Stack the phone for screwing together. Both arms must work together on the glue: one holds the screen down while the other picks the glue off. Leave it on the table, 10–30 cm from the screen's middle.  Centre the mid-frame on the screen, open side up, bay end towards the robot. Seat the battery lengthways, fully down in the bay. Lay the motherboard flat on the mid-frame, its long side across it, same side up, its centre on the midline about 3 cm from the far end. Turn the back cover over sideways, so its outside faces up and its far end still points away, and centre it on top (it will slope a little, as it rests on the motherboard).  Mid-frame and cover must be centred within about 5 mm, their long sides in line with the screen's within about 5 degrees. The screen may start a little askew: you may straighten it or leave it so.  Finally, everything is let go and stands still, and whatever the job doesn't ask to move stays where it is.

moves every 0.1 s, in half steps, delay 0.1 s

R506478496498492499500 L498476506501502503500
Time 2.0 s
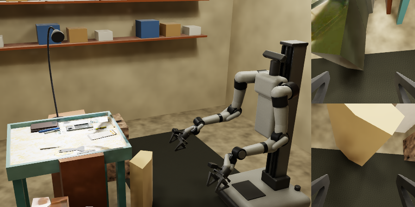C520 R528769759428568485462479590089e640712792 L576765627436566461466520592090e682712679

R510458495499486497500 L496450509500502506500
R517428489497474497500 L494414517501506513500
R525414486495468496500 L497398520502506516500
R529406485495464496500 L500392522503506514500
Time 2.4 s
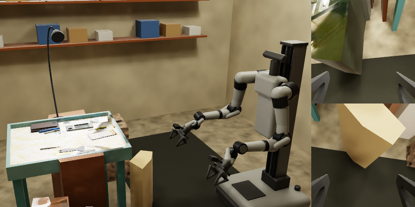C520 R530754755432568472448483584089e640710799 L574749631430562464468517593090e685712678

R528406487496464494500 L498392521503506514500
R526402493498466495500 L496390522502508516500
R525398490497466497500 L498388523502508516500
R520390486496464499500 L497390525503508514500e495500502
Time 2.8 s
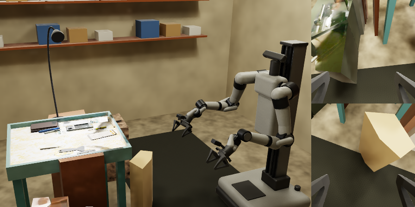C520 R537735752444569454429489569089e638703812 L574727636422555470471511595090e687713677

R520390488497464497500 L495388524502506516500e487498501
R520392486497464497500 L494384521502506516500
R521390484494464498500 L491378522502506518500
R523390485494464498500 L492376521502506518500
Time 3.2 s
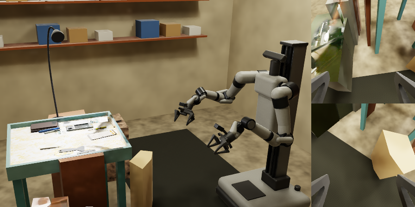C520 R542714748460568438413494549089e632692821 L573705640416547474475507596090e685712676

R523390485497466497500 L492380527504508519500
R524390483497466497500 L493380523504506519500
R522386483496464499500 L493382523504506517500
R520390486496466499500 L493406519503506514500e463478484
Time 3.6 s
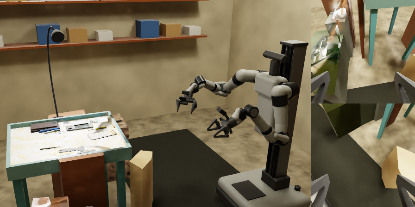C520 R548693743480566428404499526089e626680825 L572683646410539480479502598090e678709675

R517394489494468498500 L495426513502504511500e474480484
R510428495496480499500 L499464502
R503462499499490502500e491466507 L501486496
R504484501500494500500e497478507 L501496498
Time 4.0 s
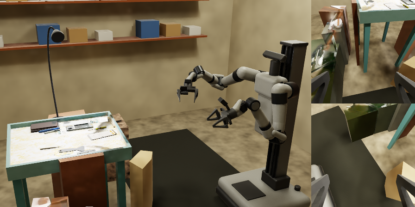C520 R550677741491564424401499511089e621670827 L572675648408535483482500598090e674706673

R501490503501496498500 L501496498
R502484501499494497500 L501496498
R504484500499494497500 Le506496490
R502492501 Le507496488
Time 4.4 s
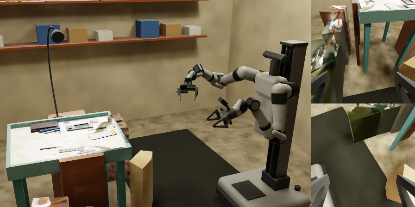C520 R550675741494564423400500508089e621668827 L572674648408535483481499598090e674706673

L500498496
L498500495
hold
hold
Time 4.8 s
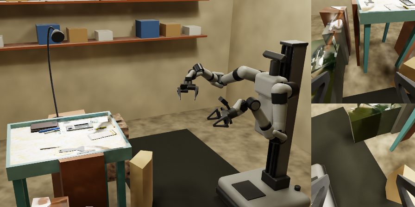C520 R550675741494564423400500508089e620667827 L572674648408535482481500598090e675706672

hold
hold
Le517488472
Le530476449
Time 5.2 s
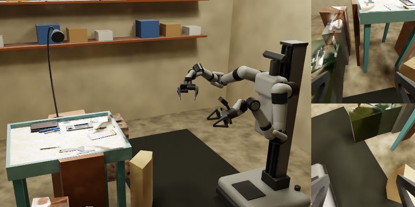C520 R551675741495564423400501508089e620667827 L571674649408534483482499598090e676705670

L502500494e537468442
L502500494e533468448
L502500494e536466462
L503504493e539458470
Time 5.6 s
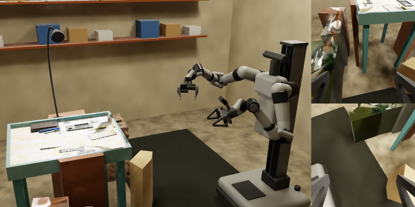C520 R551675741495564423400501507089e621667827 L571673649407534484483500598090e680701663

L505504491e542448473
L504498495e540446475
R497498501 Le538446478
L503504499e539448481
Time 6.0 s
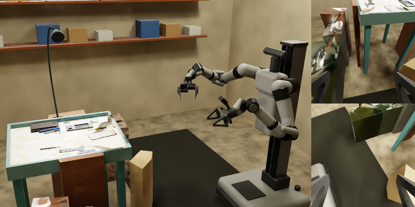C520 R551674742495564423400501507089e622663828 L571673648408534482481500598090e685694660

L503506497e537448482
L500506500e534450485
L499506502e531450486
L503504499e531448486
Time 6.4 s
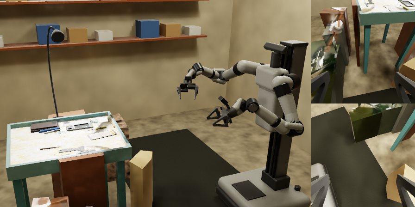C520 R551674742495564423400501507089e623659828 L571673648408534483481500598090e690686658

R500504500 L503504497e529446485
R499504502 L500504500e527446487
R499504502 L500506500e524446488
R499506504 Le522446487
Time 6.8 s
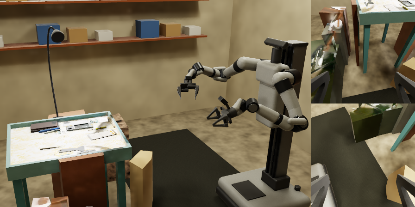C520 R551673741495564423400500507089e625655828 L571673648408535483482499598090e694678657

R500506500 L503504499e522444487
R500506500 L503506499e520444486
R500504500 L503506499e518444488
R499504502 L501504498e513444488
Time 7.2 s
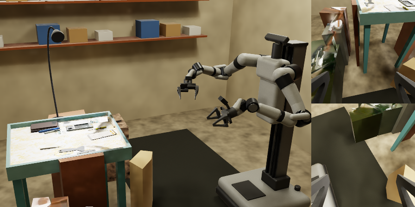C520 R551674741495564423400501507089e627650827 L571673648408535483481499598090e697669655

R500504500 Le513444488
R501506498 L502504501e511444489
R502506501 L502504501e509442488
R500504500 L502506501e506442490
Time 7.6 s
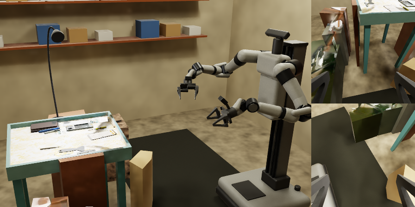C520 R551674741495564423400501507089e628646827 L571673648408534483481499598090e699660654

L501504498e504440489
Le502440488
R502504501 Le500438489
R502506501 Le497438490
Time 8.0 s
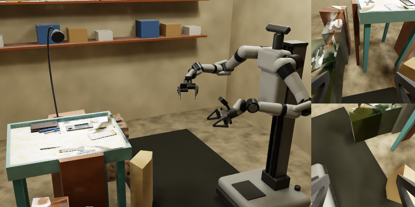C520 R551674741495564423400501507089e629641826 L571673648408535483481499598090e699651653

R502504501 Le497438490
Le495436492
L502504501e493436491
R503506499 L502504501e490434492
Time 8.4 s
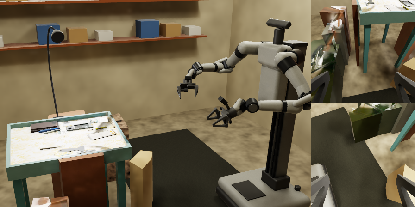C520 R551674741495564423400501507089e630636825 L571673648408535483481499598090e698641651

R501506498 Le486434491
R500504500 L503502499e484432492
R500504500 L503504499e479430492
R502506501 L503506499e475430493
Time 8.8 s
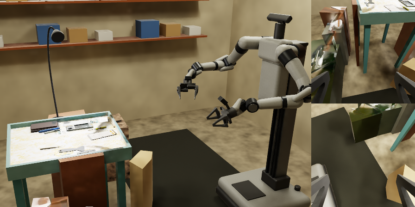C520 R550673742494564423400500508089e631631823 L571673648408535483481499598090e696632650

R503506499 L503504499
R503506499
R501510498 L503510503
R502514501 L503514503
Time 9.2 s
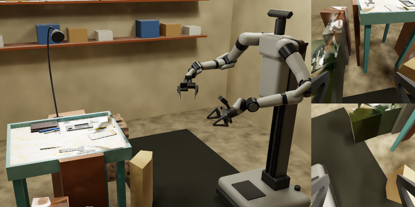C520 R550673741495564423400501508089e631628822 L571672647408534482481499598090e694626650

R500510500 L503514503
L502506501
hold
hold
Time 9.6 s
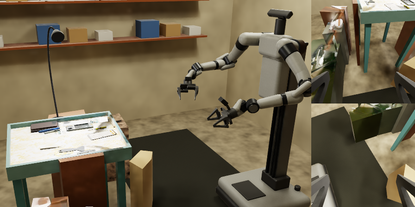C520 R551675741495564423400501507089e632628822 L572674647408535482481499598090e694625650

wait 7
B505502500
B509503500
B514505499
B517506498
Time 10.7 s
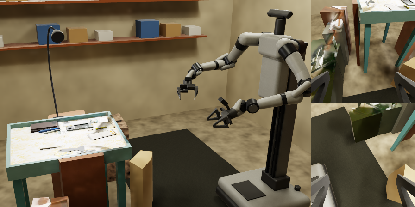C520 R550675741495564423400501507089e630628821 L571674647408535482481499598090e693625649

B519506498
B519507498
B519506498
B519507498
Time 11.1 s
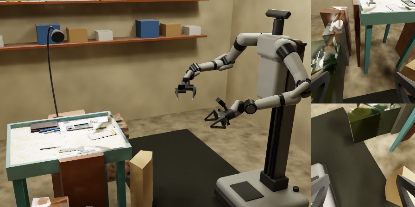C520 R546675738495564423400501508089e627628818 L567674644408535483481499598090e689625646

B519507498
B519507498
B519507498
B519506498
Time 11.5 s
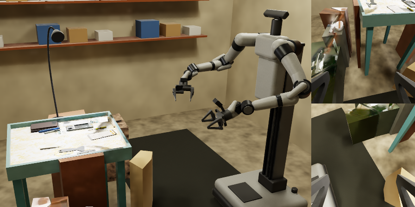C520 R542675735494564423400501508089e623628815 L563674641408535483482499598090e684625643

B519506498
B519506498
B519507498
B519507498
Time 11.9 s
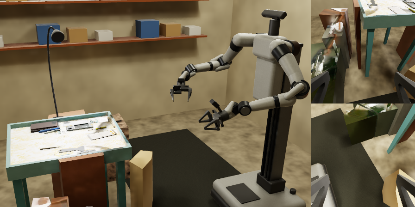C520 R538675733494564423400501508089e620628813 L558674639408535483482499598090e680625640

B519507498
B519507498
B519506498
B519506498
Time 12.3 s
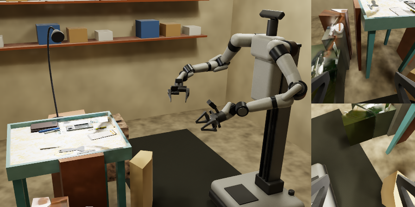C520 R534675730494564423400501509089e616628810 L554674636408535484482499598090e676625637

B519506498
B519507498
B519507498
B519507498
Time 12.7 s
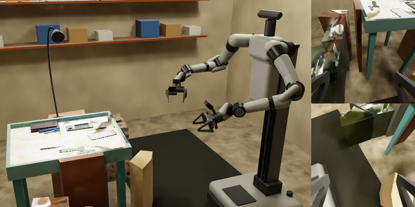C520 R530675728493564423400501509089e612628807 L549674634408535484483499599090e671625634

B519507498
B519507498
B519506498
B519506498
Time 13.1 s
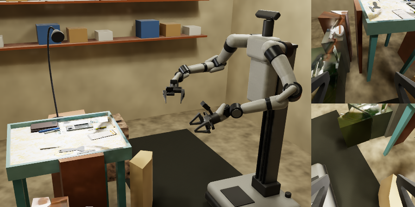C520 R526675725493564424400501510089e609628804 L545674631408535484483499599090e667625631

B519506498
B519507498
B519507498
B519507498
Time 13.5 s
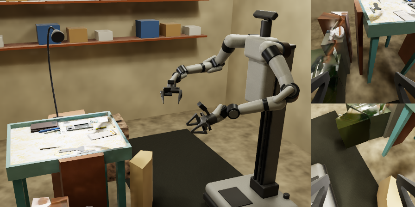C520 R522675723493564424401501510089e605628801 L541674628408535485484499599090e662625628

B519507498
B519506498
B519506497
B519506497
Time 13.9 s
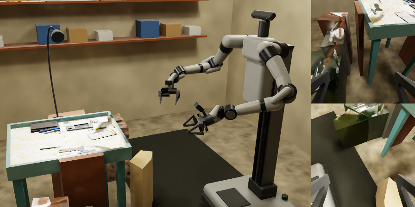C520 R518675721492564424401501510089e602628799 L537674626407535485484499599090e659625625

B519507498
B519507498
B519507498
B519507498
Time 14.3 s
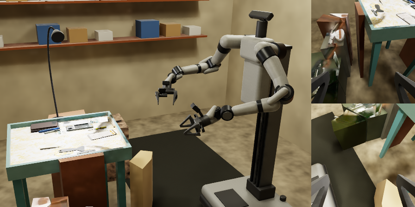C520 R514675718492564424401501511089e597628796 L532674623407535486484499599090e654625622

B519507498
B519507498
B519506498
B519506498
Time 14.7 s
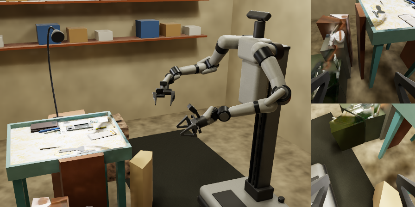C520 R510675716492564424401501511089e594628793 L528674621407535486485499599090e650625619

B519506498
B519507498
B519507498
B519507498
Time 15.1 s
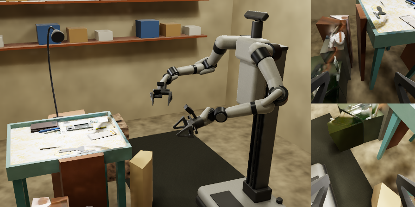C520 R506675713491564424401501512089e590628790 L523674619407535486485499599090e645625616

B519507498
B519507498
B519507498
B519506498
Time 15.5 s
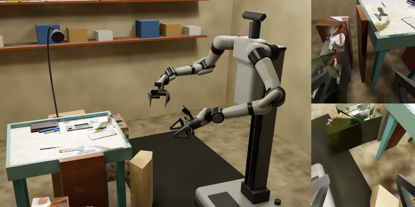C520 R502675711491564424401501512089e586628787 L518674616407535487486499599090e640625613

B519506498
B519506498
B519507498
B519507498
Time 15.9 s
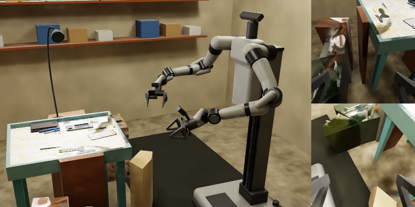C520 R498675709491564424401501513089e583628785 L514674614407535487486499599090e636625610

B518507498
B518507498
B518506498
B519506498
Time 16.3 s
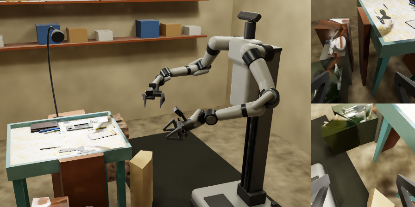C520 R493675706491564424401501513089e579628782 L510674611407535488487499599090e631625607

B519506498
B519507497
B519507498
B519507498
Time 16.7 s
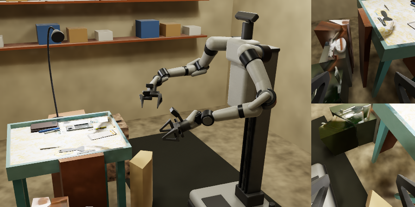C520 R489675704490564424401501513089e575628779 L505674609407535488487499599090e627625604

B519507498
B519507498
B519507498
B519506498
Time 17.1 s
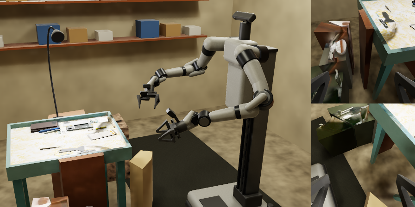C520 R485675701490564424401501514089e571628777 L500674606407535488487499599090e622625601

B519506498
B519506498
B519507498
B519507498
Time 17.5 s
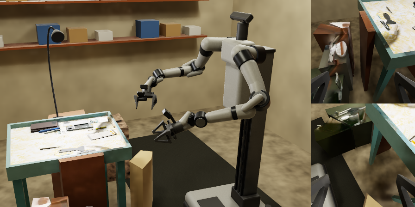C520 R481675699490564424401501514089e567628774 L496674604407535489488499599090e618625598

B519507498
B519507498
B519507498
B519507498
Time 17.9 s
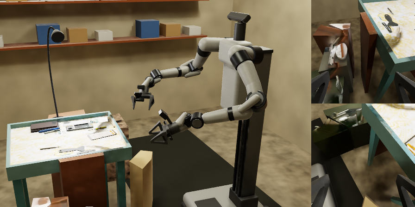C520 R477675697489564424401501515089e564628771 L491674602407535489488499599090e613625595

B519506498
B519506498
B519506497
B519507497
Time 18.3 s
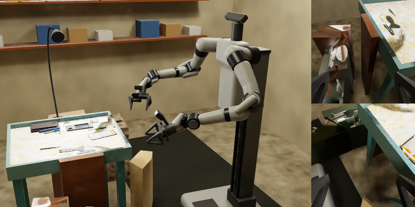C520 R473675695489564424401501515089e560628769 L487674600407535490489499599090e609625592

B519507498
B519507498
B519507498
B519507498
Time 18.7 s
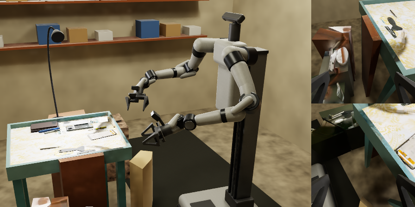C520 R469675693489564424401501516089e556628767 L483674598407535490489499599090e604625590

B519507498
B518507498
B518506498
B518506498
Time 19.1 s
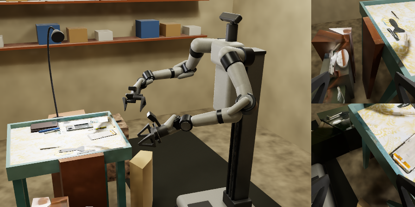C520 R465675690488564424401501516089e552628764 L478674595407535490489499599090e599625587

B519506498
B519507498
B519507498
B519507498
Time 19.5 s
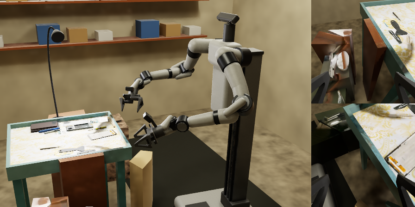C520 R460675688488564424401501516089e548628761 L473674593407535491490499599090e595625584

B519507498
B519507498
B519507498
B519506498
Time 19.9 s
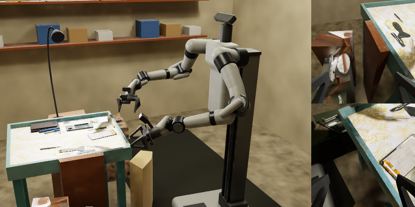C520 R456675686488564424401501517089e544628759 L469674590407535491490499600090e590625581

B519506498
B519506498
B519507498
B519507498
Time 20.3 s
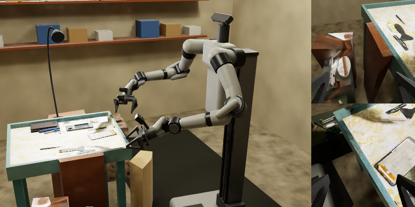C520 R452675684487564424401501517089e541628756 L464674588407535492491499600090e586625579

B519507498
B519507498
B519507497
B519507497
